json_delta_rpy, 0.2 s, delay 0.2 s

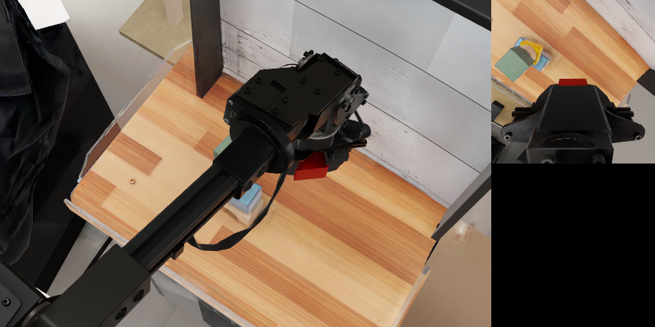R 313 -42 173, 3 0 -100, 62 -78 2, 31. Camera 79 -120 773, 31 19 -93, 54 -84 0

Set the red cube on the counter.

{"arm": {"position": {"x": 1.4, "y": -7.2, "z": -44.7}, "rotation": {"roll": -0.7, "pitch": 0.2, "yaw": -11.5}, "grip": 0.35}}
